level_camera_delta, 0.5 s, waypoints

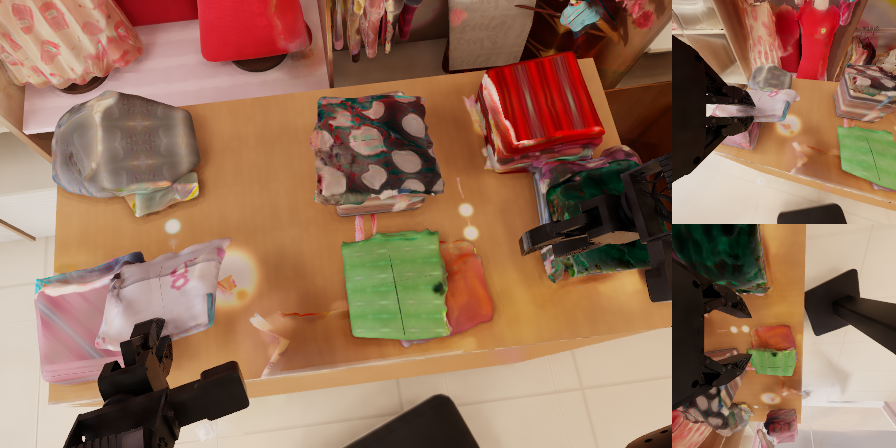R 305 837 235, -48 87 -5, -87 -49 -7, 69. L -263 746 91, -17 79 58, 24 61 -76, 17. Camera 1004, -2 95 32, 100 2 0

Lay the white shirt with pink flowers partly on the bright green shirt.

R500500500500500500501 L704550542501504501483
